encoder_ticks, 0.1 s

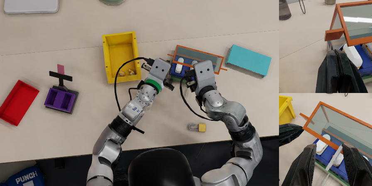R joints -33 -49 -6 -27 81 64 -39, 351 -183 147, 87 10 -48, 14 -99 4, 34. L joints -63 5 -36 21 -36 32 10, 398 -119 110, 72 -62 -32, -65 -76 -1, 0. Camera 92 33 930, 26 -5 -96, -18 -98 0
1675,1494,1979,1737,2967,2777,1604,34,1328,2105,1634,2283,1643,2410,2167,0

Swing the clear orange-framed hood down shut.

1687,1504,1972,1717,2982,2769,1600,33,1328,2105,1634,2283,1643,2409,2166,0
